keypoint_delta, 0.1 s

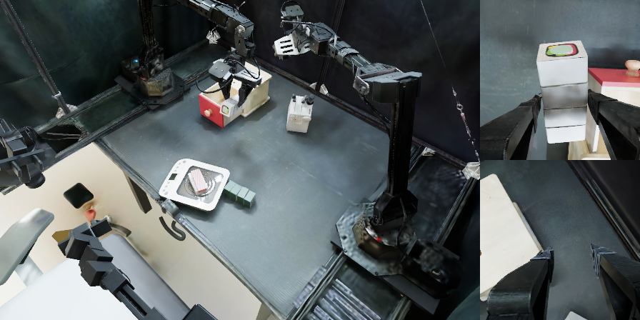R 165 602 965, -23 73 65, 94 -1 34, 31. L -14 636 759, -17 97 -18, -82 -4 56, 37. Camera 794, 1 77 63, 100 -1 0

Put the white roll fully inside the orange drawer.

R500500500504501502496501499 L491495551491492480473493489
